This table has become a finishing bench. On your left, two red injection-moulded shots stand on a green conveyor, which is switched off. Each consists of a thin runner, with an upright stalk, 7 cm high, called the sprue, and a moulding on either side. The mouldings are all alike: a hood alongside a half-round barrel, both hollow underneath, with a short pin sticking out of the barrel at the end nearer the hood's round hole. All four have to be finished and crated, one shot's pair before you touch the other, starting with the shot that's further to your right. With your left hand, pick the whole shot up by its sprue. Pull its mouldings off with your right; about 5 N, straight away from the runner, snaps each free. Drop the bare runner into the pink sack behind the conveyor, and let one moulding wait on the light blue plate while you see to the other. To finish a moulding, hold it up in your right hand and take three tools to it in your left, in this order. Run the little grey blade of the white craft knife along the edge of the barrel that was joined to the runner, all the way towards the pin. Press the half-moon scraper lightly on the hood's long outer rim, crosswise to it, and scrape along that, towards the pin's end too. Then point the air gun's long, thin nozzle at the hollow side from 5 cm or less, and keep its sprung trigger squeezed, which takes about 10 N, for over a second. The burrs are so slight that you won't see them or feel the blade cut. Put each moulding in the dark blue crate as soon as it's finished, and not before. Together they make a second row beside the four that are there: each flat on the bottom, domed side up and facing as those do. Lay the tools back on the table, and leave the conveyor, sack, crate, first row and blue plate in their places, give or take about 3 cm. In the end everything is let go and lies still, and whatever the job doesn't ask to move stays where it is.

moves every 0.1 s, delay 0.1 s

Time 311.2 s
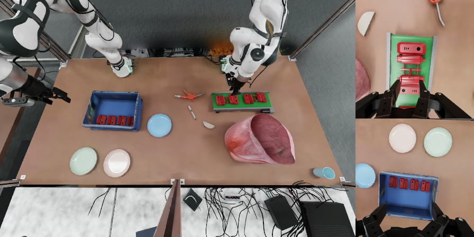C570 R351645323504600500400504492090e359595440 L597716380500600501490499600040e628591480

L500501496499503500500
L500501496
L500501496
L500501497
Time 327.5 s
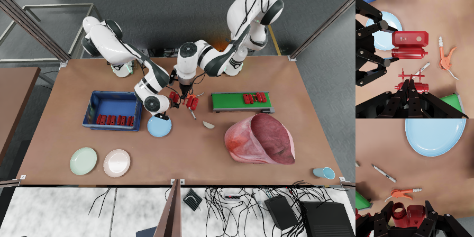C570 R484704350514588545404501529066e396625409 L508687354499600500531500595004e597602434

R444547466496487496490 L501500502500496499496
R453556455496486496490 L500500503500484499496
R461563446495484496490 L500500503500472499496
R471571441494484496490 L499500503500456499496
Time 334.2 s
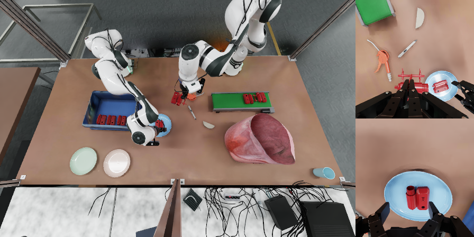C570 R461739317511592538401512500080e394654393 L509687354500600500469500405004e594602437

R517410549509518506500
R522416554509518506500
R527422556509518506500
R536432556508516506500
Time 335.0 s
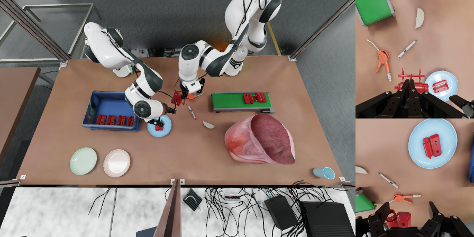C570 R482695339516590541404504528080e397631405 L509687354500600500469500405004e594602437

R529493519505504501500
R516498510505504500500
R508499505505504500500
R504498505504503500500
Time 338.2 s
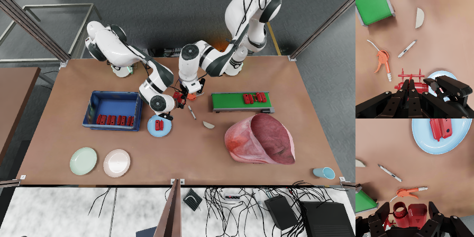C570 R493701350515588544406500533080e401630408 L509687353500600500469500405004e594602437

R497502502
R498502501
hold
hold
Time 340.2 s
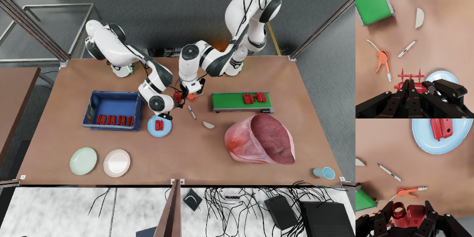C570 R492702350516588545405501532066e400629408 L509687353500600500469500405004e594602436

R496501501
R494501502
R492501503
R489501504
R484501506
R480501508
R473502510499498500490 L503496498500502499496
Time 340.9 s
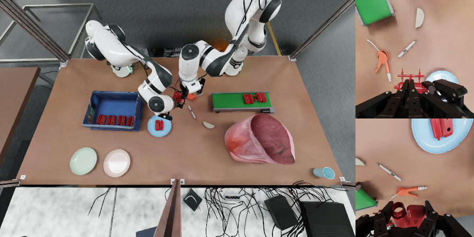C570 R492702351517587546405501533066e399629408 L509686354500600500469500405004e594602436

R467502512498495499490 L507491496
R461504513499486495490 L520480488500507499496
R458507513499479491490 L533469481500510499496
R463510511500471486490 L551460472500514499496
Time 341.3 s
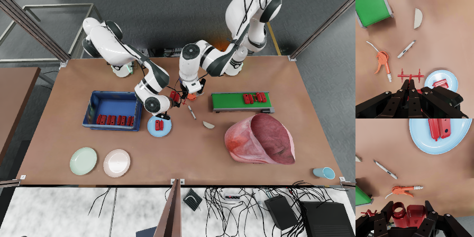C570 R486702352516586548403505524066e396626409 L510685352500600500465499406005e595602436

R467513510501466483490 L563456467500517499496
R473516507502462482490 L572460464500519499496
R479520502502460481490 L575465463501520499496
R486525495501460481490 L576472463501520499496
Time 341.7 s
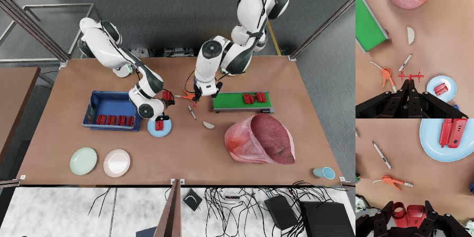C570 R477705355514581556405526486066e393627405 L532672339500600499447499415005e602599437

R491528488500460482490 L575477463501520499496
R494526486499466485490 L574481463501520500496
R497523485498471488490 L574482464501519500496
R498517487497481493490 L574483465501519500496
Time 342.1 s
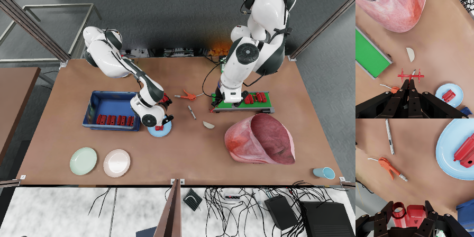C570 R475711353509578562420543458066e394636400 L554667328500600498432499426005e608598436

R499511490497488497490 L573484465502520500496
R499507494496492500490 L573486465502520500496
R498504496496494502490 L572488463502520500496
R498504497495495503490 L572492461502520501496
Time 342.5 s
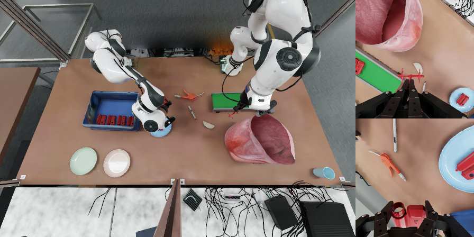C570 R475713351508576564429549450066e396644397 L580662318501600498418499442004e612598433

R497505498495496504490 L571496459502520501496
R498505499496497503490 L572499459502520501496
R499504500498498502490 L573501459502519501496
R498503499 L568502463502518501496
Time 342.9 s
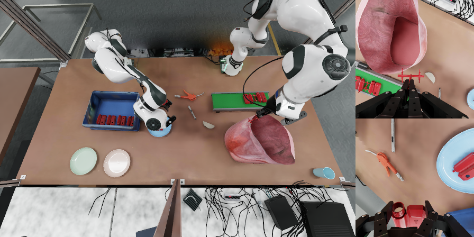C570 R475714351504579562429546446066e398645398 L606659308501600498408500461004e617601427

R498502498 L563503466502517501496
R498501498 L545503473502513500496
R498500499 L530502479501510500496
R499500499 L511501485501506500496
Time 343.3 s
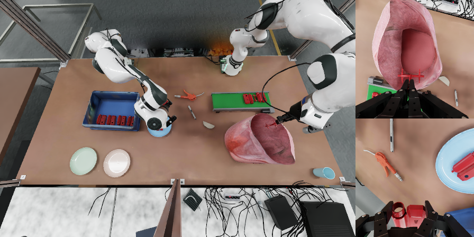C570 R475714351503579561429545445066e398645398 L627660300500600499403500476004e621606419

L500500490501503501496
L495500493
L495500495
L496501495
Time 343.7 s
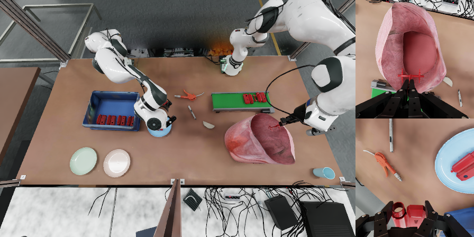C570 R475714350503579561429545445066e398645398 L629660298501600498402500479004e622608416

L496501495
L497501495
L499501495
L500500497
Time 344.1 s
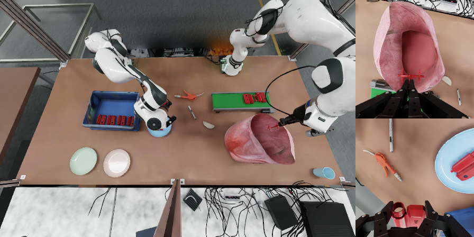C570 R475714350503579561429545445066e398645398 L628660298500600500402499479004e622609415

hold
hold
L500498502
L499499502
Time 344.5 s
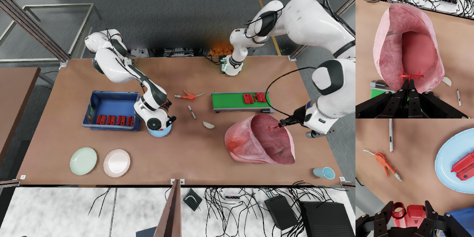C570 R475714350503579561429545445066e398645398 L628660297500600500402500479004e622610414

L499500502
L499500502
L499500502
L500500502
L500500502
L500500502
L500500502
L500500502
L500500502
L500500502
L500500502
L500500502
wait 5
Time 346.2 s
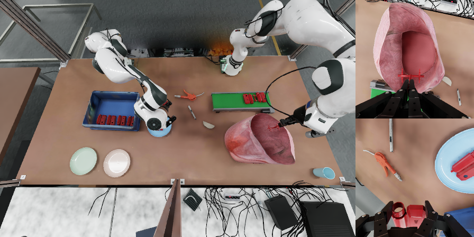C570 R475714350503579561429545445066e398645398 L628660297500600500402500479004e622609414

hold
hold
hold
hold
L500500498500500500531
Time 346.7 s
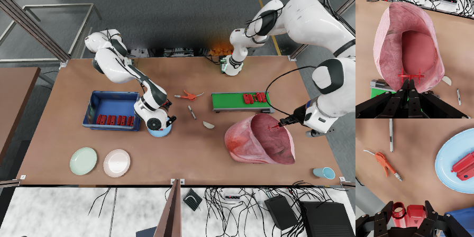C570 R475714350503579561429545446066e398645398 L628660298499600500402499479004e622609414

L500500498500500500531
L500500498500500500531
L500500498500500500519
L500500498500500500507
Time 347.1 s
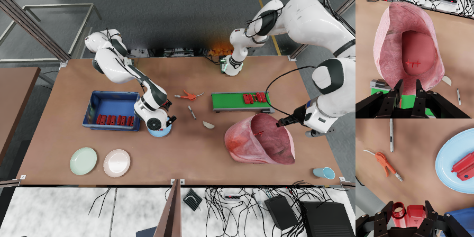C570 R475714350503579561429545446066e398645398 L628660298499600500402499479035e622609414

hold
hold
hold
hold
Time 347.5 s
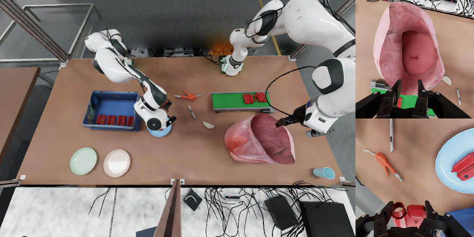C570 R475714350503579561429545446066e398645398 L628660298499600500402499479035e622609414

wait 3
L494501503
L489502508
L474505521
L461508534
L446516548
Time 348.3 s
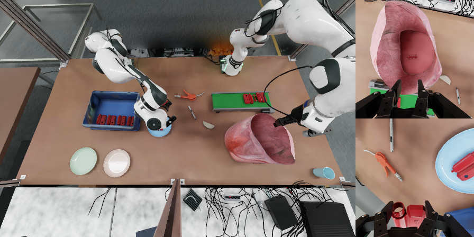C570 R475714350503579561429545446066e398645398 L624661298499600500402499481035e621608416

L438521560499497499500
L437531565499495498519
L439538568499495497519
L442546565499494497518
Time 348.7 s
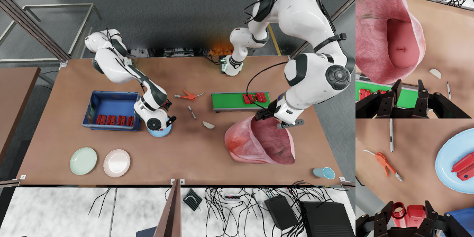C570 R475714350503579561429545446066e398645398 L601668312497600501403498478048e617600428

L445550562499494497506
L447554557498494497500
L448555554498495497500
L450556551498495497500
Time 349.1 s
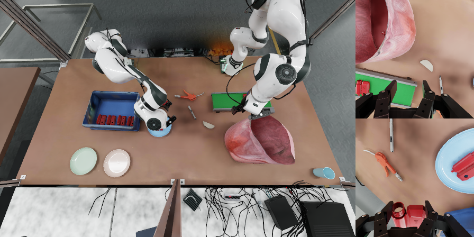C570 R475714350503579561429545446066e398645398 L580684326497600502404498472054e615596438

L451556549498495497500
L452556546497494497500
L452557545497494497500
L452558542497495497500
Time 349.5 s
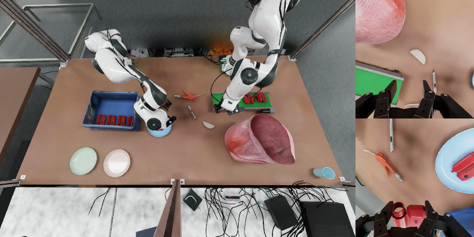C570 R475714350503579561429545446066e398645398 L562701339497600502406498467054e611596440

L452561539497495497500
L451565535498495497500
L450568532498495497500
L451570530498495497500
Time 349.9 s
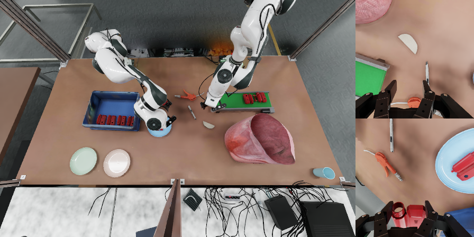C570 R475714350503579561429545446066e398645398 L545719350497600502408498462054e606598437

L451572528498496497500
L456567525498497497500
L461562522498497498500
L471547514498498498500
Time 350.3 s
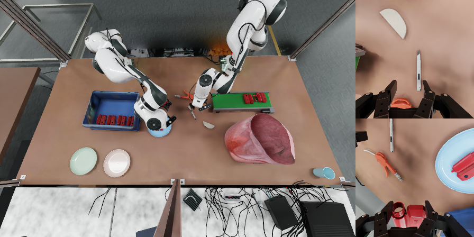C570 R475714350503579561429545446066e398645398 L530739359499600502409500458054e597604431

L480533507
L489517502
L495507499
L499502499
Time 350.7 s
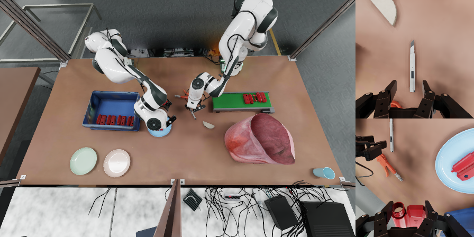C570 R475714350503579561429545446066e398645398 L525747361499600502410500457054e592608427

L500500500497501499500
hold
L500501502
L500502503
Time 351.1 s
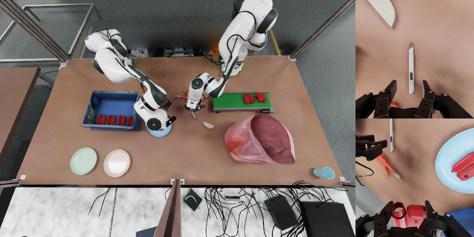C570 R475714350503579561429545446066e398645398 L525747360500600500410500457054e592608427

L501502503
L502502503
L502501502
L501500501
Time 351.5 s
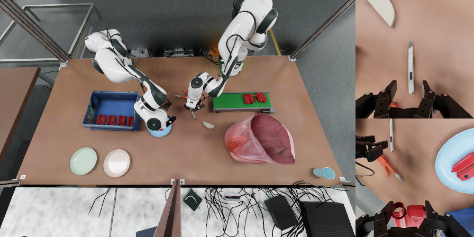C570 R475714350503579561429545446066e398645398 L525747361500600500410500457054e592608427

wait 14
L501502500
L500505500
L500515500
L500525501
L500534501
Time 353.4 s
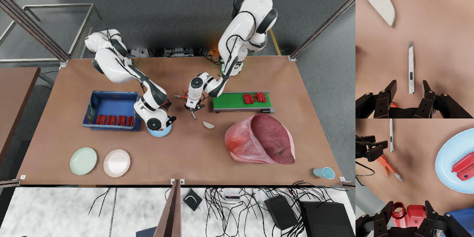C570 R475714350503579561429545446066e398645398 L525748361500600499410500457054e591609426

L499541500
L498539499
L498535498
L498526496
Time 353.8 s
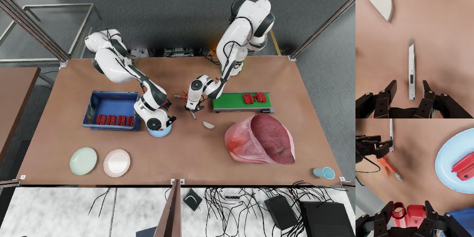C570 R475714350503579561429545446066e398645398 L525757362500600500410500457054e589612424

L498519495
L498513494
L497510493
L497510493
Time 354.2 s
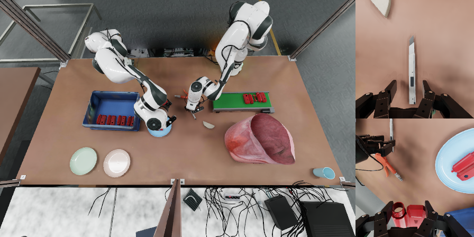C570 R475714350503579561429545446066e398645398 L525760363500600500410500457054e588614422

L498510494
L498510494
L498510494
L497509495
L497507496
L497504498
hold
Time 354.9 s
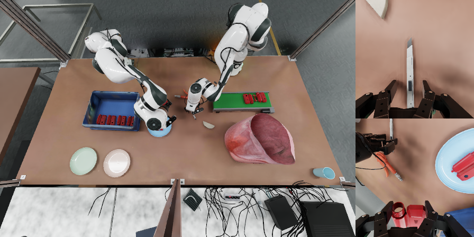C570 R475714350503579561429545446066e398645398 L525762361500600500410500457054e587615421

hold
L501498501
L502498501
L502498501
L502498501
L502498501
L502498502
L502498502
L502498502
L502498502
L502498502
L501498502
L502498502
L502498502
L501498502
L501498501
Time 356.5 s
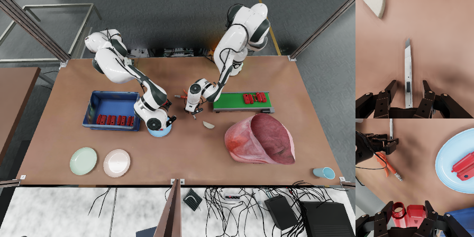C570 R475714350503579561429545446066e398645398 L524763361500600499410500457054e587616421

L501498501
hold
hold
hold
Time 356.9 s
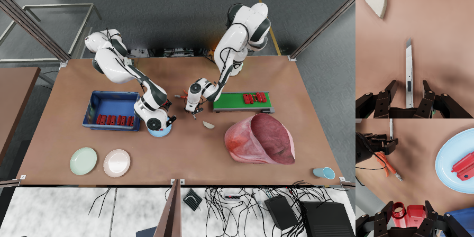C570 R475714350503579561429545446066e398645398 L525762361500600499409500457054e587615421

hold
hold
L499501500500499500460
L499501500500499500460
L499501500500500500460
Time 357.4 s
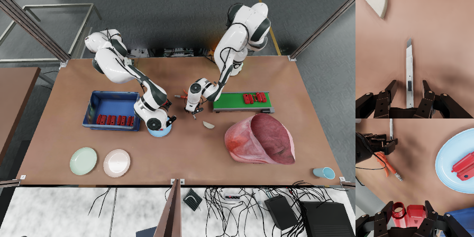C570 R475714350503579561429545446066e398645398 L525762361500600499410500457038e587615421

L499501500500500500462
L499501500500500500477
L499501500500500500486
L499501500500500500486
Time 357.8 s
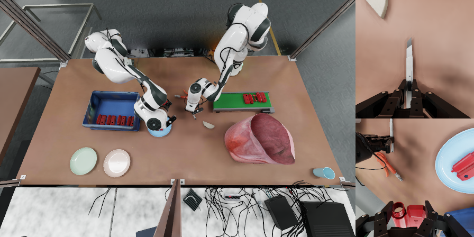C570 R475714350503579561429545446066e398645398 L525762361500600499410500457014e587615421

L499501500500500500486
L499501500
L499501500
L499501500
L499501500
L499498500
L499496500
L499483500500506500490
L498471501500511500490
L496449506500526500490
L496432510499539499490
L492419516499551499490
L491413521498558499490
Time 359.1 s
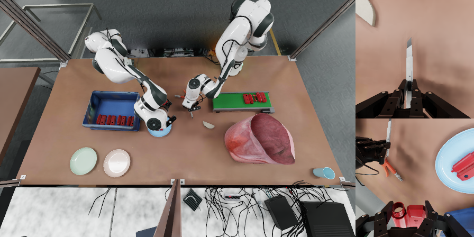C570 R475714350503579561429545446066e398645398 L520747363499600498401499488014e591609427

L486415526498561499490
L482419528497563498490
L475429523497560498490
L469438516498558498490
